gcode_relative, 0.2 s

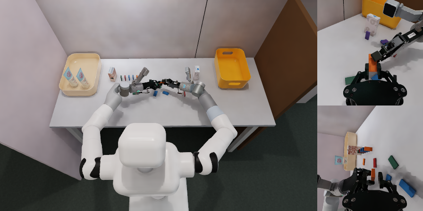R 618 -108 99, 53 77 -36, 0 -42 -91, 26. L 614 -71 94, 37 -89 -28, -88 -43 20, 18. Camera -193 -46 1184, 50 -1 -87, -3 -100 -1

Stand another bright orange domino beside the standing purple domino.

T1 G91 G1 X0.5 Y-0.6 Z-0.6 A0.8 B0.1 C-0.3 S0.0
T2 G91 G1 X0.0 Y0.0 Z0.0 A0.0 B0.0 C0.0 S0.0
